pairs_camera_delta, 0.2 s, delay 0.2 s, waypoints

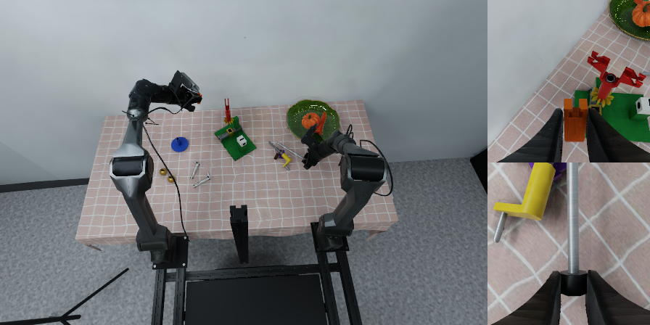R 263 -12 1089, -26 28 92, 60 -70 38, 18. L -175 -240 965, 61 -12 78, 62 69 -37, 16. Camera 1011, -2 -46 -89

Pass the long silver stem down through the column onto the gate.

R: position x=+3 y=-13 z=-26 rotation rx=-0.2 ry=+0.1 rz=+0.7 grip=-18 | L: position x=+1 y=+0 z=+0 rotation rx=+0.0 ry=+0.0 rz=-0.1 grip=-16
